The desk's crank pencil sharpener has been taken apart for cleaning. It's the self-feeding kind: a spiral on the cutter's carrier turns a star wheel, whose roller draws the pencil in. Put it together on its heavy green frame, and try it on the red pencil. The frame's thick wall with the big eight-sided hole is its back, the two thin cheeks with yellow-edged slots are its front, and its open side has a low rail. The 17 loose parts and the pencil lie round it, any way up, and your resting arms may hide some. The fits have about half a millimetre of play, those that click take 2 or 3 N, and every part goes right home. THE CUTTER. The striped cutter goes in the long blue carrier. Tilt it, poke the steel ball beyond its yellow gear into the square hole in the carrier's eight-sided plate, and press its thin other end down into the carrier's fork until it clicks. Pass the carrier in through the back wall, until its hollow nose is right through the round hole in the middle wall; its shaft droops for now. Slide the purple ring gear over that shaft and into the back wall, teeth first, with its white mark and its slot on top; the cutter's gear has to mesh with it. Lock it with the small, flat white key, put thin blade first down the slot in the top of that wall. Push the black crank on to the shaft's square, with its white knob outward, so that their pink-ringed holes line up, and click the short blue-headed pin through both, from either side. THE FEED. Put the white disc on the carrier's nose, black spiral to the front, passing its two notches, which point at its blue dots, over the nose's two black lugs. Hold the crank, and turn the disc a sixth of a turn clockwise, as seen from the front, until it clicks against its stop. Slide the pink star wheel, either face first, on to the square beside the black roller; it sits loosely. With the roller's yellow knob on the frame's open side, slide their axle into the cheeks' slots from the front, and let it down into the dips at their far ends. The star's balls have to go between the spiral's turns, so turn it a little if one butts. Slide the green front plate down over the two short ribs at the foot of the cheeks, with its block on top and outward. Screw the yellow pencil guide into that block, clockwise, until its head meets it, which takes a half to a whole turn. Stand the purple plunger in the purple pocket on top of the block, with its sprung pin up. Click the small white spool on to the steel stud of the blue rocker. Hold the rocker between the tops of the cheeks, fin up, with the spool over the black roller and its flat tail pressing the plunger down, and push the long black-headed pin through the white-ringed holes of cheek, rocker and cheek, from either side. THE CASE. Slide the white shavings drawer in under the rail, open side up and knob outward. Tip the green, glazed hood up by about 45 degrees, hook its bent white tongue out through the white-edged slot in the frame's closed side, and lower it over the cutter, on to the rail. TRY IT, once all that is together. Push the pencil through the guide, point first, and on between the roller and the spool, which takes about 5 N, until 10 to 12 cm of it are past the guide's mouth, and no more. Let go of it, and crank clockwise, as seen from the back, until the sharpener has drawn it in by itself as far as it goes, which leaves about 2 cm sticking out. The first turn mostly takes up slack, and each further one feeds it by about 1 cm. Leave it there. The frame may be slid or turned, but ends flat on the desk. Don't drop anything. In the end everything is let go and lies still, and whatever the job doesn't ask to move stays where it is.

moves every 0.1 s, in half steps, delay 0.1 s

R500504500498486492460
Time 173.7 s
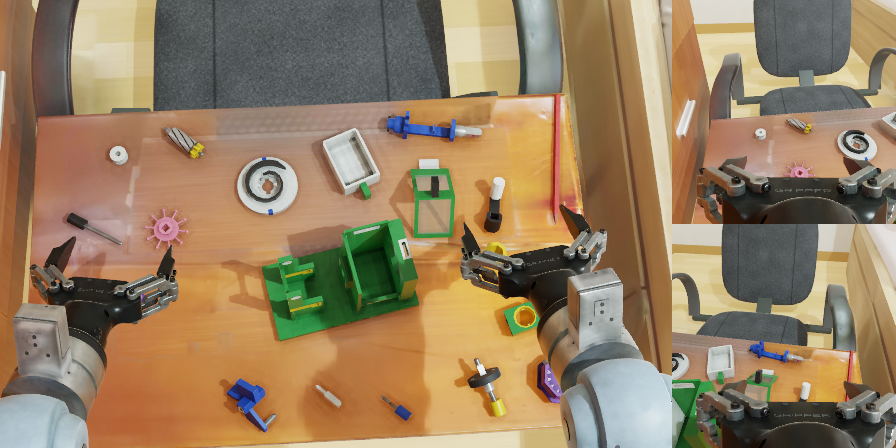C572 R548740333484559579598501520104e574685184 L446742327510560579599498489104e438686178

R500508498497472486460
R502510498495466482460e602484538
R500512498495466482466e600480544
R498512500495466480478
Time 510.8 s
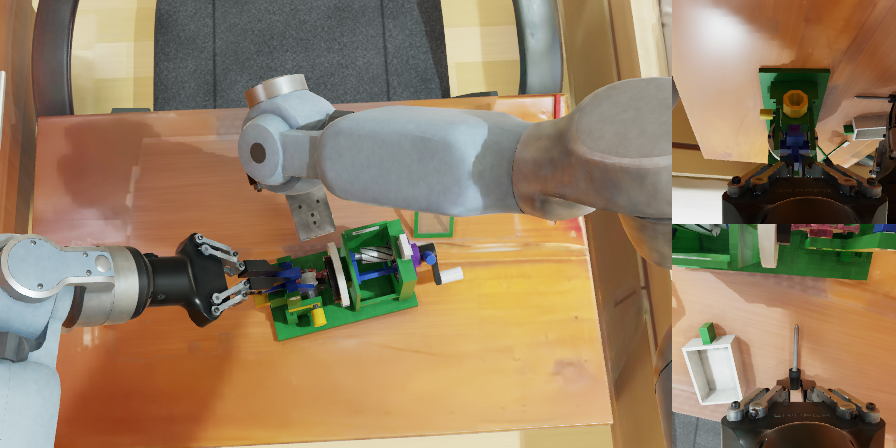C572 R486773357491596528405500469013e561650306 L490746317577560519476500597008e427696213

R498500498500500500495
R498484498
R498466498
R498454502
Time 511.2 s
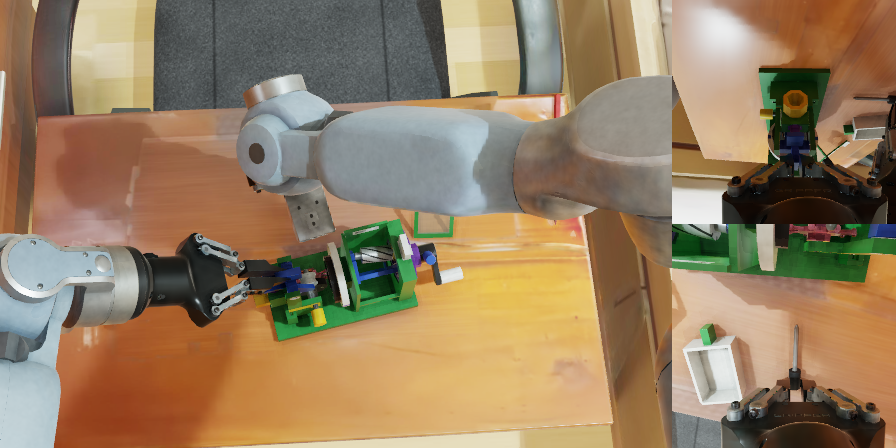C572 R486772356492596528405501469013e562649307 L490746317577560519476500597008e427696213

R498452502e526496499
R498472500e518506495
R496492496
R500502496
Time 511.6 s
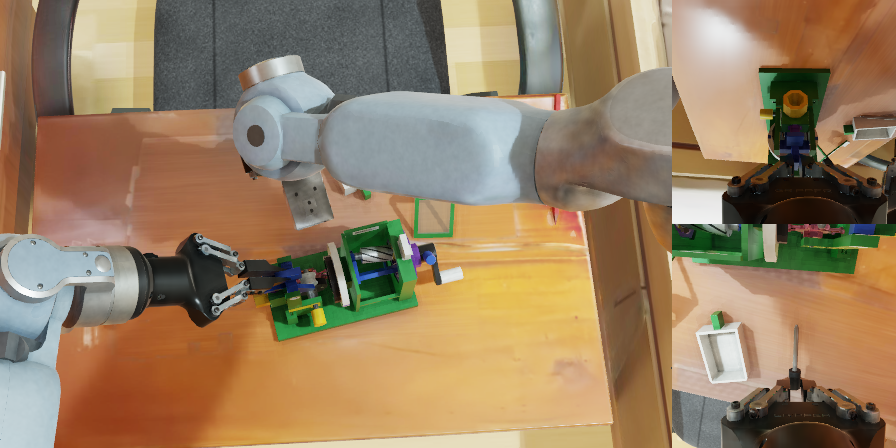C572 R485764357491595529405501469013e566647307 L490746317577560519476500597008e427696213

hold
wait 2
R501488486493500514490
R498478472489502525490
R500472468486502531490
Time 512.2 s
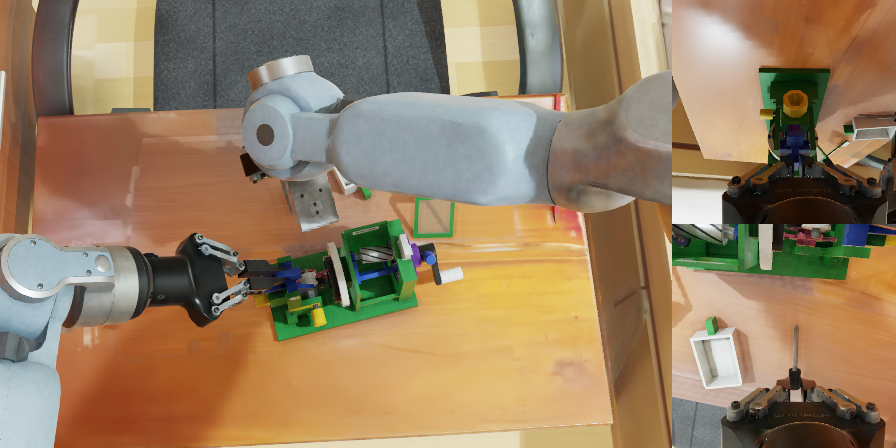C572 R485763355485596525405494469013e569647306 L490746317577560519476500597008e427696213

R488468463486500533490
R492468464486502533490
R492472464486502533490e568508470
R492472462486502533490
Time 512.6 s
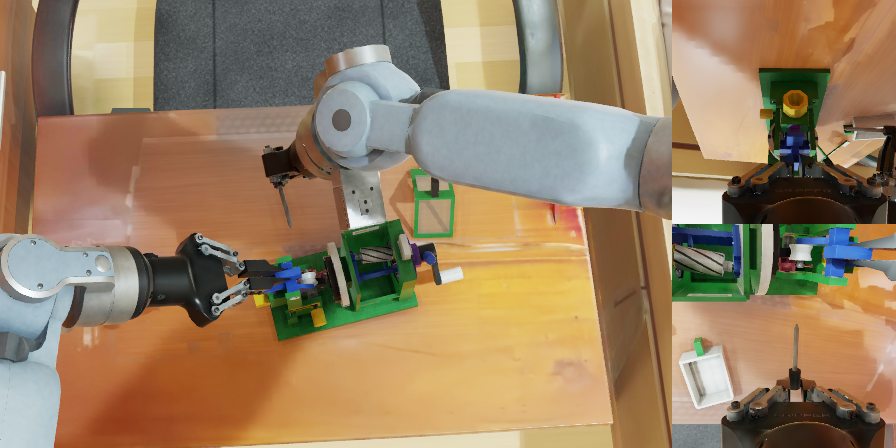C572 R485758349466593518408472472013e583646303 L490746317577560519476500597008e427696213

R492472462486502531490
R494472464486502531490
R492470464486500533490
R499484478491500520490
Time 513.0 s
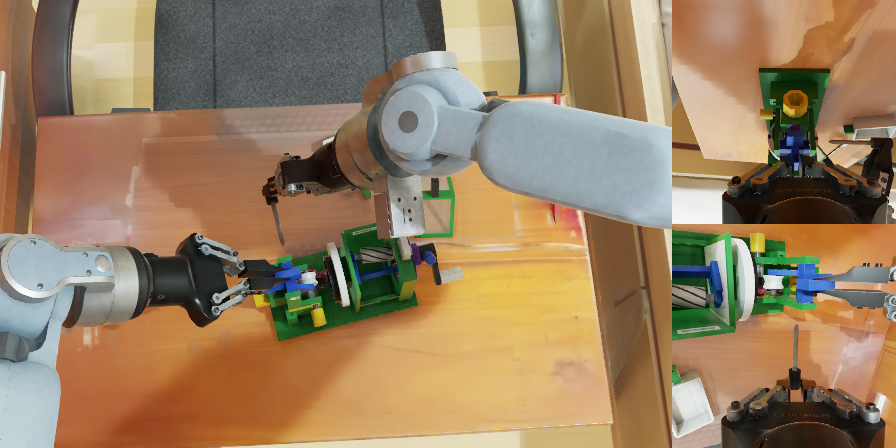C572 R483752341443582509419446477013e595647297 L490746317577560519476500597008e427696213

R500496492
R494498498
R496498498
R496498498
R496498500
R496498500
hold
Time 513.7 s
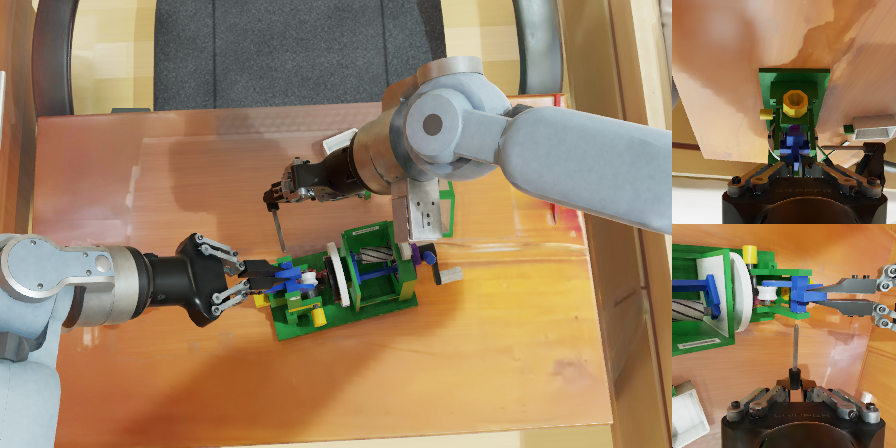C572 R483751339439579507422441479013e598648295 L490746317577560519476500597008e427696213

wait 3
R500500496
R502500492
R502502492
R506504496
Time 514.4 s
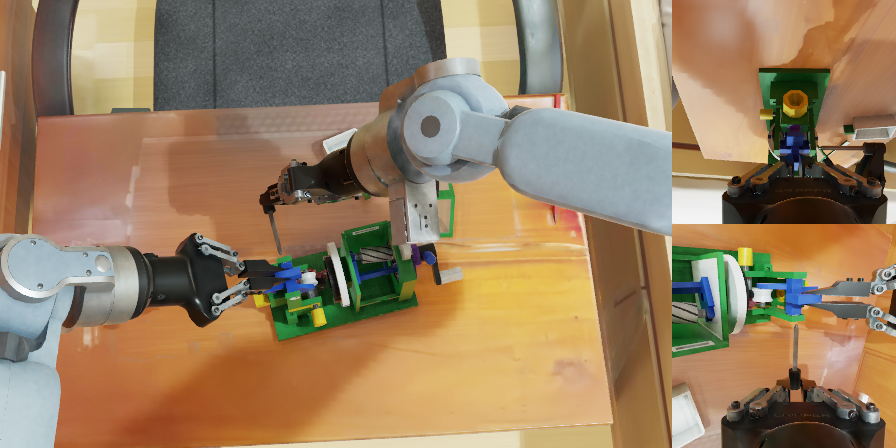C572 R482750338439579506422441479013e598648295 L490746317577560519476500597008e427696213

R506504496
R506504494
R506504492
R508504492
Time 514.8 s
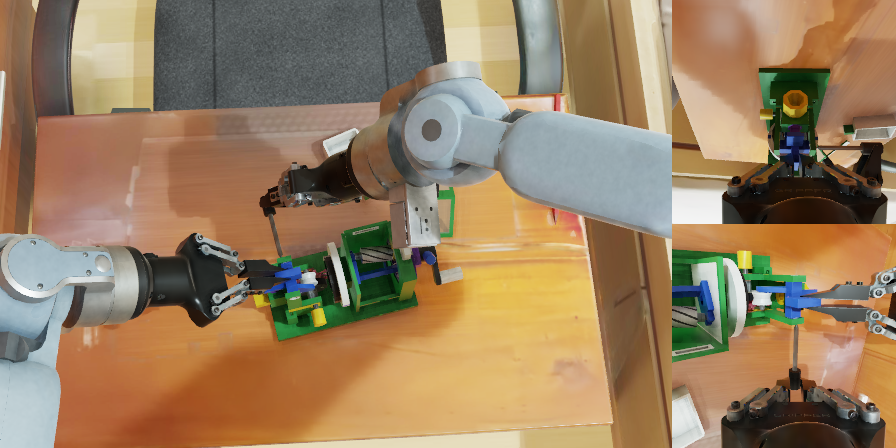C572 R482750338438579506422441479013e599648294 L490746317577560519476500597008e427696213

R508504492
R507504490
R507506486
R507506484
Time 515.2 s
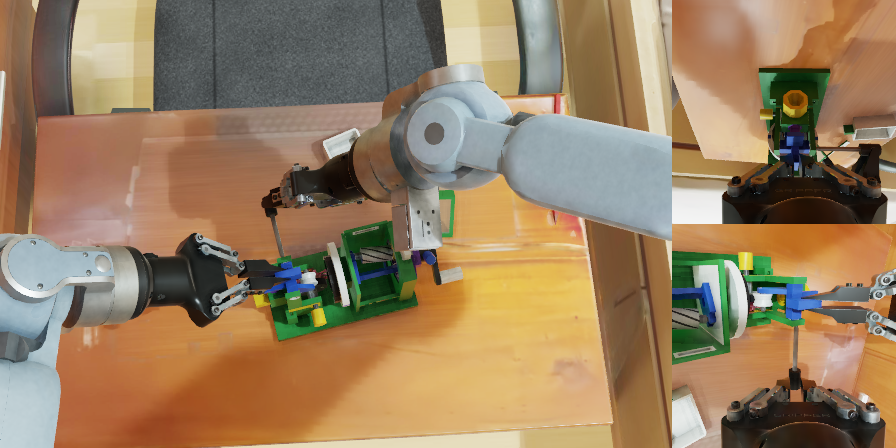C572 R483750338439579507422441479012e600648294 L490746317577560519476500597008e427696213

R507506482
R505506482
R503502486
R503502486
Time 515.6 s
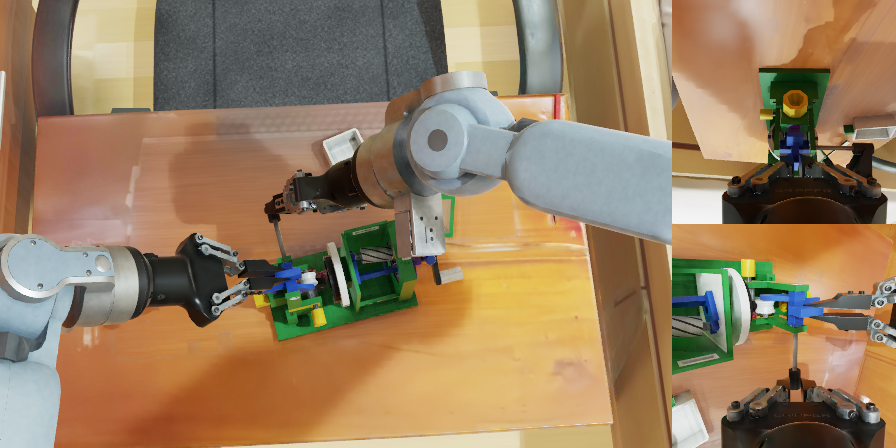C572 R483750336439579507422441479012e600648293 L490746317577560519476500597008e427696213

R503502488
R503502486
R503502486
R503504482
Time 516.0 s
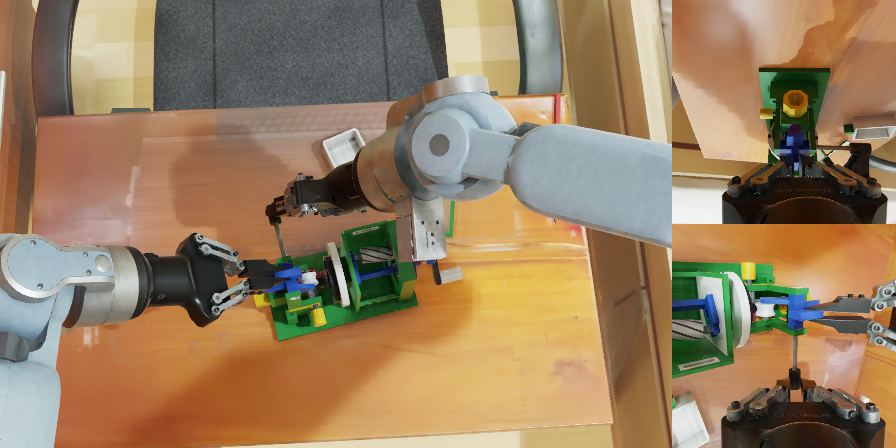C572 R484750335439579508422441479013e601648293 L490746317577560519476500597008e427696213

R503504480
R503504478
R503506478
R501506480
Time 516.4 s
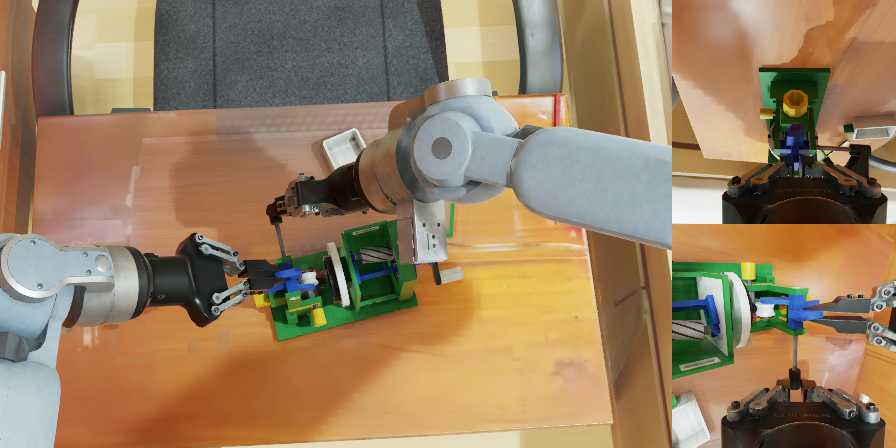C572 R484750335439579509422441479013e602647292 L490746317577560519476500597008e427696213

R501506480
R501506480
R501506480
R501506480
R501506480
R501506480
R501506480
R501506480
R501506480
R501506480
R501506480
R501506480 L500500500
R501506480
R501506480
R501506480
R501506480
R501506480
R501506482
R501506482
R501506482
R501506482
R501506482
R501506482
R501506482
R501506482
R501506482
R501506484
R499506486496498498490
R499506490494496498490
R498506492494496498490
R498506494494496498490
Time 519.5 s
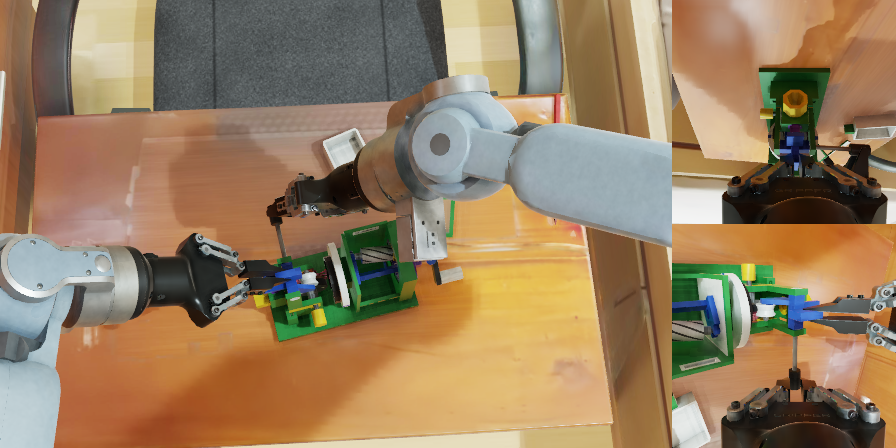C572 R484750335439579507421442479013e601647293 L490746316577560519476500597008e427696213

R498504498
R498502506498498500490
R498502508498498500490
R498502508
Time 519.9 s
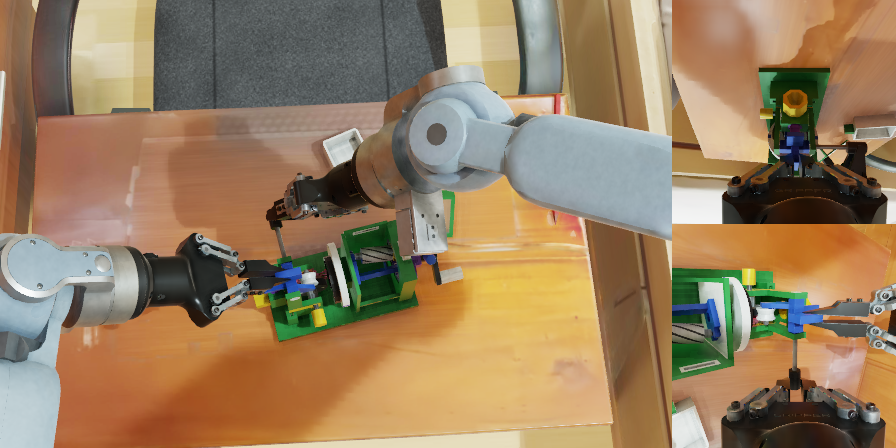C572 R484750334440580503422442479013e600647294 L490746317577560519476500597008e427696213

R498500508e493492510
R498500508e494492508
R498500508
R498500508
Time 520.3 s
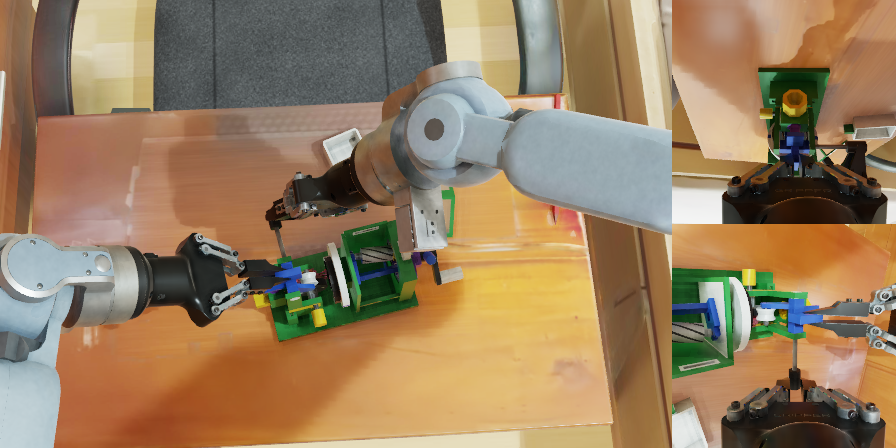C572 R484750334440580502422442479013e599646295 L490746317577560519476500597008e427696213

R500500508
R500500508
R500500508
R500500508
R500500508
R500500508
R500500508
R500500508
R500500508
R500498508
R500498508
R500500508
R500500508
R500498504
R502498502
R502498500502504500490
R502498498
R502498494
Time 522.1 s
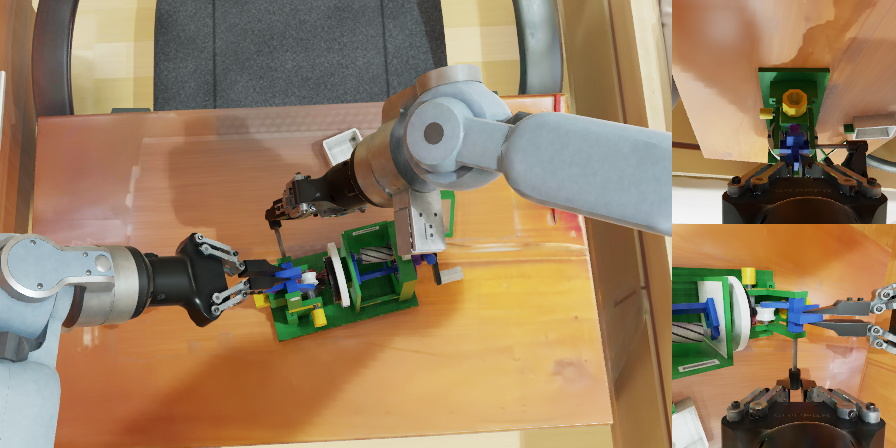C572 R484751334440580503421442480013e599646295 L490746317577560519476500597008e427696213

R504498492500502500490
R502498492
R502500494
R502500494
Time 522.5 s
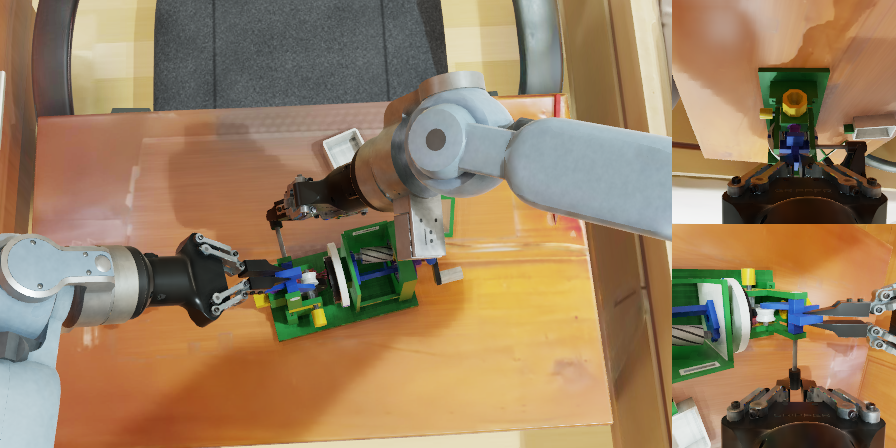C572 R484750334440580505421442480013e600646294 L490746317577560519476500597008e427696213

R502500494
R500500494
R500500496
R500500496
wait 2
R500500494
R502500494
R502500492
R502500492
R500500492
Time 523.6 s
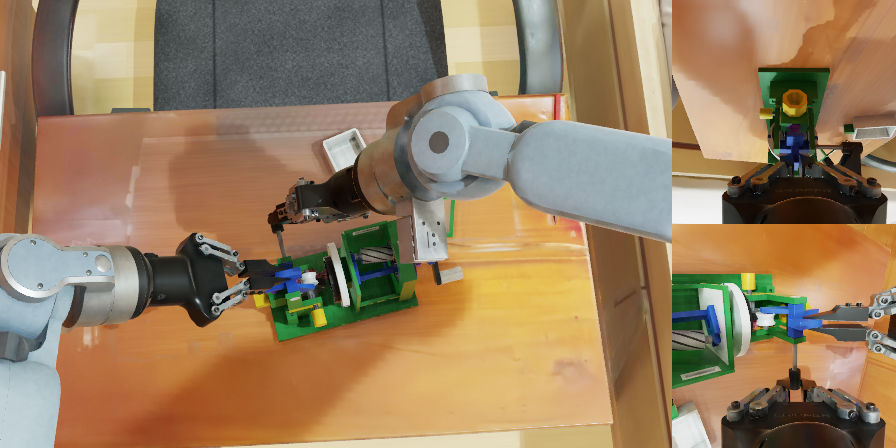C572 R484750333440580505421442481013e601646294 L490746317577560519476500597008e427696213

R501502490502498502490
R501502488
R503502484
R503504482
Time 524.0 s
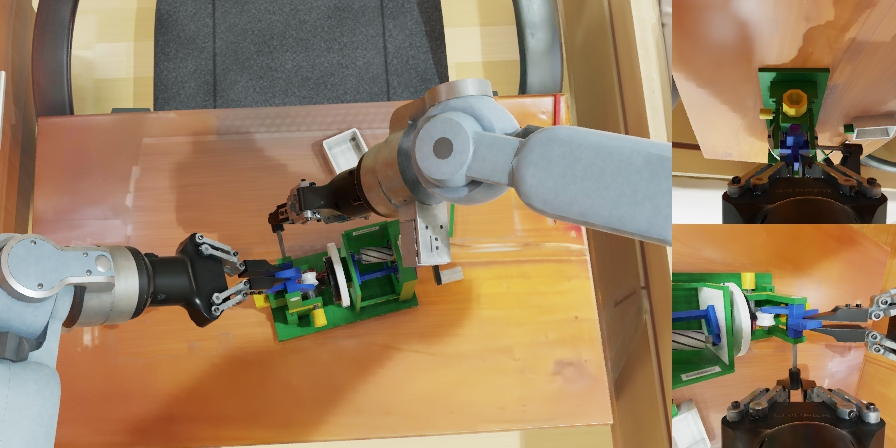C572 R485750333439579506422441480013e602646293 L490746317577560519476500597008e427696213

R501504482
R501504480 L496500502
R501504478 L496500502
R501504476 L496500504
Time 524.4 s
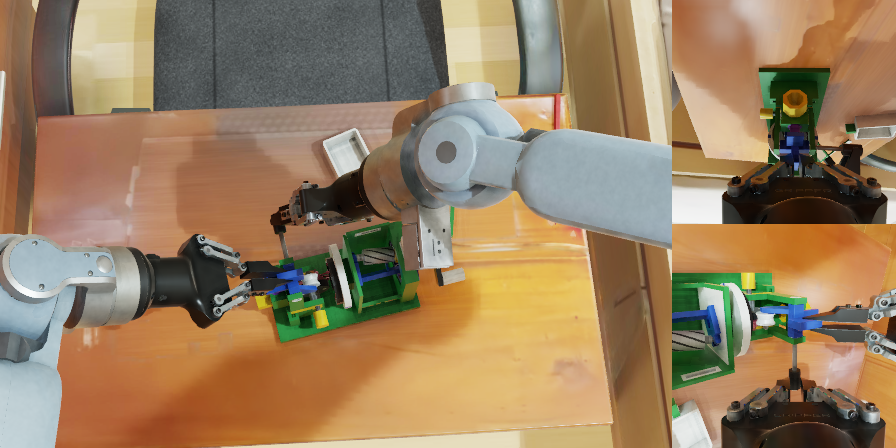C572 R485750332439579507422441480013e603646292 L491746316578560519476501597008e427696213

R499504476 L496500506
R499504478 L494500506
R497506478 L494500506
R497506478 L494500508
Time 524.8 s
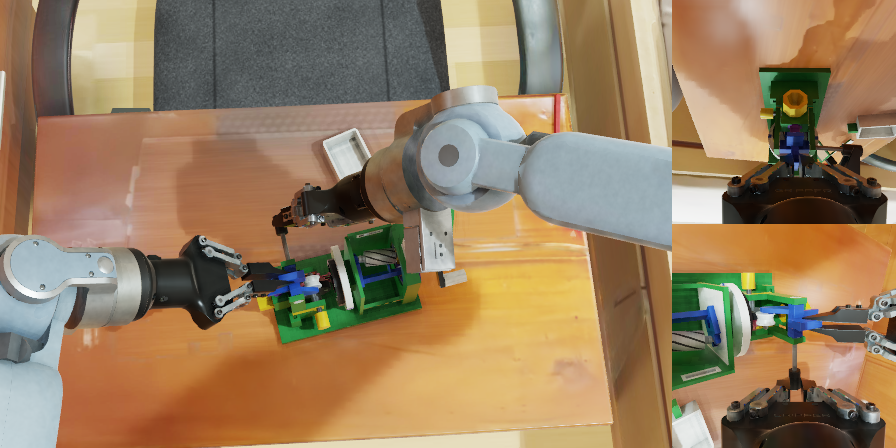C572 R486750332439579507421441480012e603646292 L491746316578560518477501597007e427696212

R497504478 L494500508
R497504478 L494500508
R497506478 L494500508
R497506478 L494500508
R497506478 L494500508
R497506478 L494500508
R497504478 L494500508
R497506478 L494500508
R497506480 L494500508
R497506480 L492500508
R497506478 L494500508502496502493
R497506478 L496500508504494502493
R497504480 L496500508504494502493
R497504480 L494498508
R497504480 L494498508
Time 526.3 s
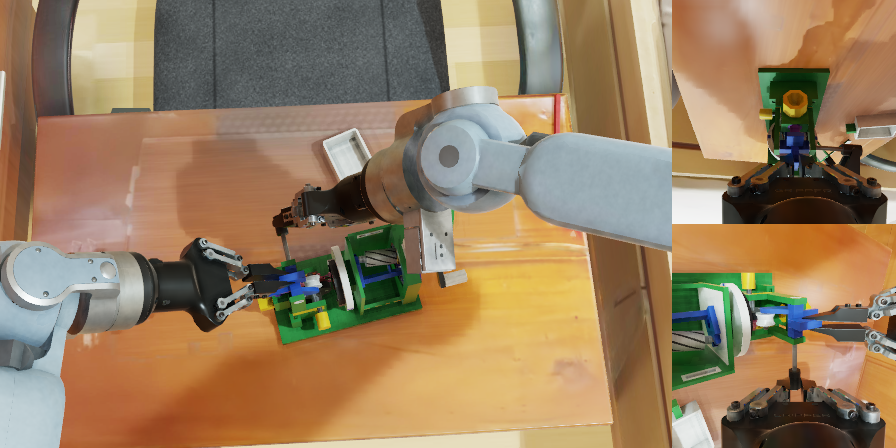C572 R486750332439579507421442480012e603646292 L491746316577560520475500597007e428696211

R497504480 L494498508
R497504480 L494498508
R497504480 L493498510
R497504480 L493498510
R497504480 L493498510
R497504480 L493498510
R497504480 L493498510
R497504480 L493498510
R497504480 L493498510
R497504480 L493498510
R497504484 L493498510
R497504486 L493498510
R497504488494496500490 L493498510
R497504490494496500490 L493498510
R496504494 L493498510
R496504496496496498490 L493498510
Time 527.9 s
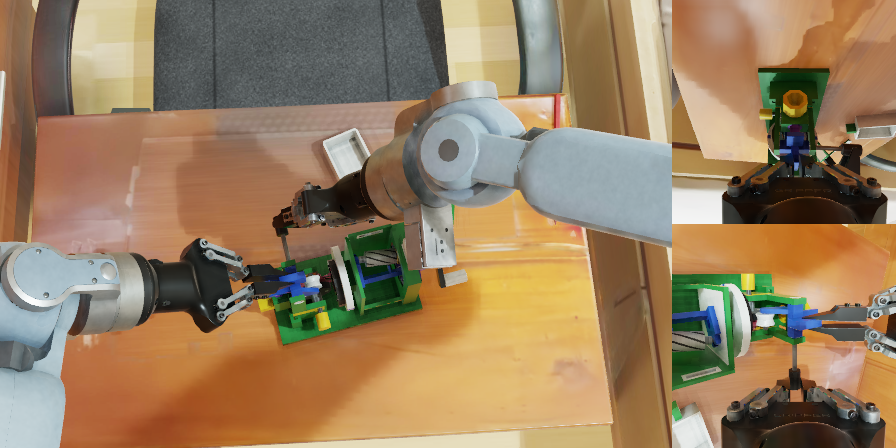C572 R486750332439579505422441480012e603646293 L491746315577561520475500597007e428696211

R496504498 L493498510
R496502500 L493498510
R496502506 L494498508
R497502510498498500490 L494498508
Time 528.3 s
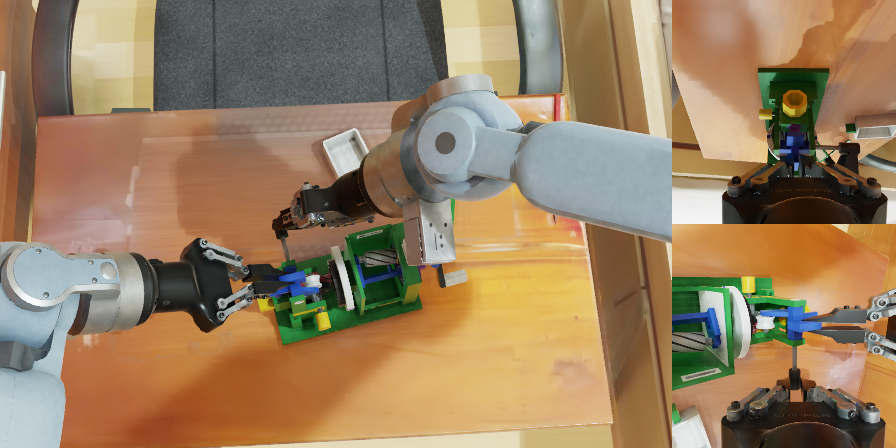C572 R486750331440580502422441480012e602646293 L491746316577561520475500597007e428696211

R497502512 L494498508
R497500514 L494498508
R497500514e491488512 L494498508
R497500514e491488512 L494500508
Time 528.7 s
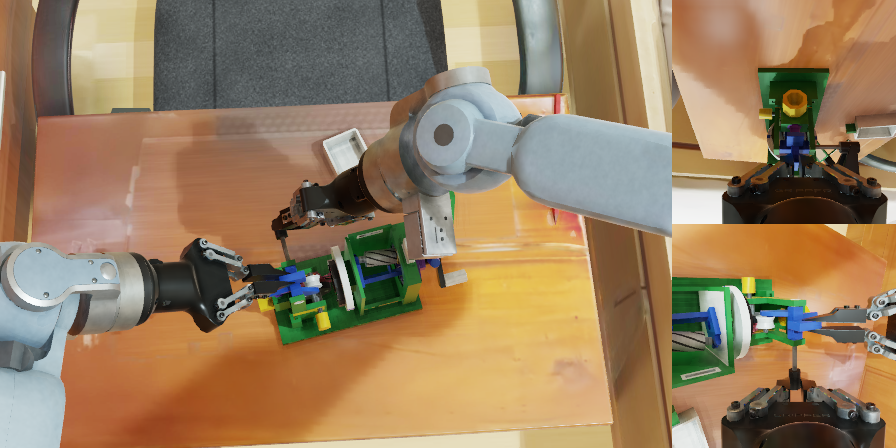C572 R485750331440580500422441480012e601645294 L491746316577561520475500597007e428696211

R497500514 L494500508
R497500514 L494498508
R497500514 L494498508
R497500512 L494500508
R497500512 L494500508
R497500512 L494500508
R497500512 L494500508
R497500512 L494498508
R497500512 L494500508
R497498512 L494500508
R497498512 L494500508
R497500512 L496500508
R499500512 L496500508
R499498510 L496500508
R499498510 L496500508
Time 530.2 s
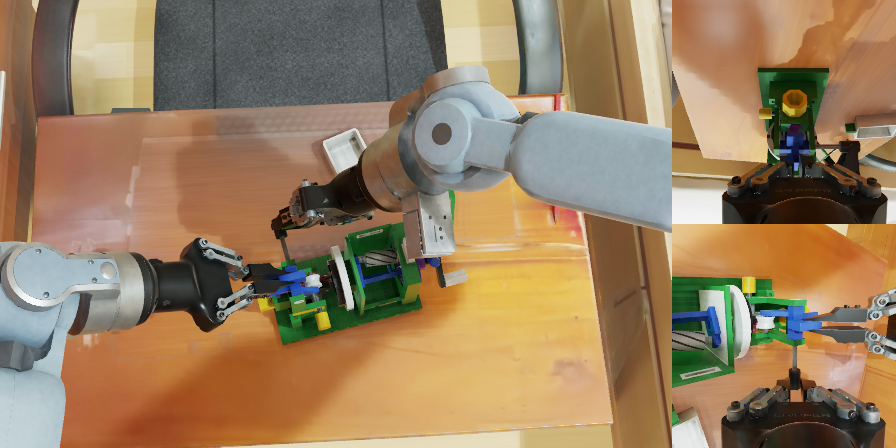C572 R485750331440580500422441480012e600644295 L491746316577560521475500597008e428696211

R500500508 L496500508
R500500504 L496500508
L496500508
L496500508
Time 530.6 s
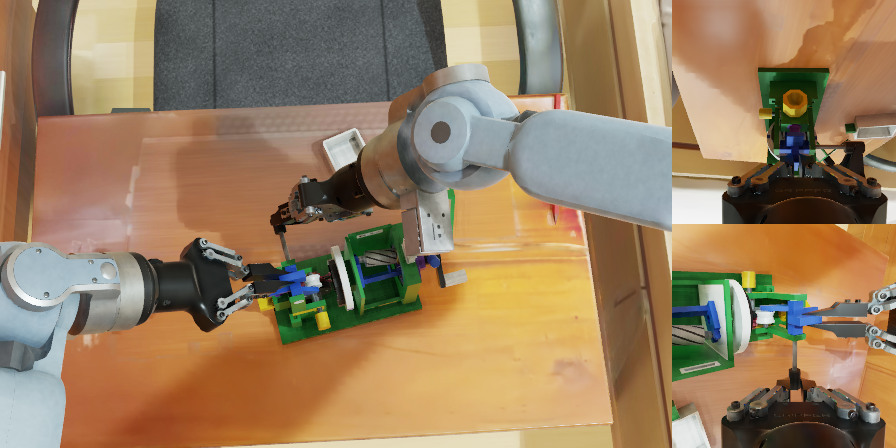C572 R485750333440580501422441480012e600644295 L491746316577561521475499597008e428696211

L496500508
L496500508
L496500508
L496500508
L496500508
L496500508
L496500508
R500500498 L496500508
R502500494 L496500508
R502500492 L496500508
R503500490 L496500508
R503500488 L496500508
R503500486 L496500508
